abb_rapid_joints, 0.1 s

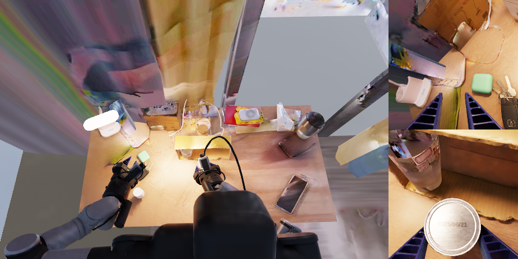R joints -16 -15 50 -109 15 65 -48, 371 11 66, 69 25 -68, 33 -94 0, 56. L joints 8 89 -35 -131 -33 37 28, 373 320 177, 84 -16 -53, -50 -63 -60, 30. Camera 67 40 1239, 39 1 -92, -2 -100 -2
T_ROB_R: MoveAbsJ [-15.8,-14.8,50.1,-108.7,15.0,65.4,-48.0], vmax, fine, tool0;
T_ROB_R: g_MoveTo 56.2;
T_ROB_L: MoveAbsJ [7.8,88.6,-35.2,-131.4,-32.9,36.9,28.4], vmax, fine, tool0;
T_ROB_L: g_MoveTo 30.2;

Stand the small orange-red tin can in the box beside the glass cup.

T_ROB_R: MoveAbsJ [-16.9,-14.6,49.6,-107.2,14.3,64.7,-48.1], vmax, fine, tool0;
T_ROB_R: g_MoveTo 15.2;
T_ROB_L: g_MoveTo 30.4;
